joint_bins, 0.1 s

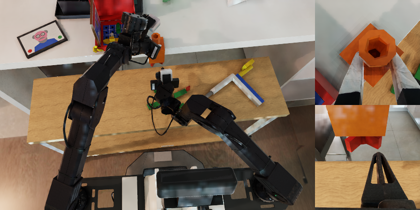R joints 46 159 -77 -69 -41 9, 488 2 -94, 99 6 -14, 6 -100 -1, 0. L joints -25 148 -123 19 -15 10, 539 30 22, 57 -53 -63, -68 -73 -1, 32. Camera 6 55 705, 38 -3 -93, -6 -100 0

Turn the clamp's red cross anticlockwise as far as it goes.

128 130 118 135 128 128 0 128 128 128 128 128 128 0
